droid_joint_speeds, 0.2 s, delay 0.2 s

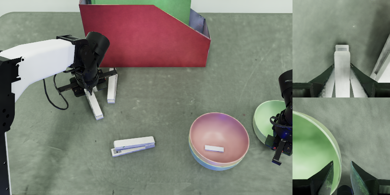R joints -3 74 49 -56 3 117, 236 -323 69, 11 -7 -99, -86 49 -13, 21. L joints -23 115 85 -45 -16 -45, 424 179 41, 31 15 -94, 43 -90 0, 20. Camera -111 -6 691, 62 1 -78, 2 -100 0

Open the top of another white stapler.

[0.12, 0.40, 0.34, 0.05, -0.13, -0.31, 0.56, -0.13, -0.27, 0.03, -0.06, 0.16, 0.48, 1.00]
